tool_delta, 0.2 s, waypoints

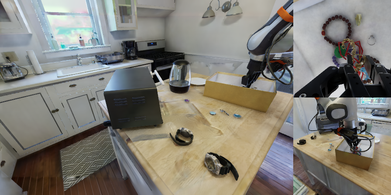R 569 301 636, 2 99 15, -90 9 -43, 26. Camera 382, -3 47 88, 100 6 0

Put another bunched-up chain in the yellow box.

R498501506498498499478
